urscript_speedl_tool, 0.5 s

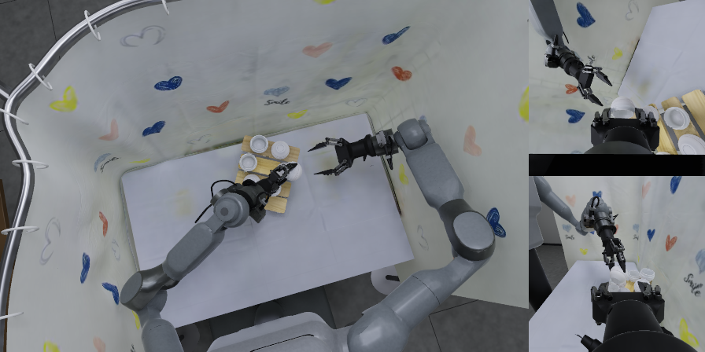R 155 1298 299, -90 40 -18, -23 -7 97, 75. L 86 1317 275, 64 59 49, -37 80 -47, 61. Camera 1587, 0 98 19, 100 0 0

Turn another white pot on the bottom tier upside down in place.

speedl(in_tool([0.013, 0.014, 0.003, -0.20, 0.28, 0.26]), a=5) # right
rq_move(39) # right
speedl(in_tool([-0.026, -0.038, 0.006, 0.14, 0.11, -0.31]), a=5) # left
rq_move(113) # left
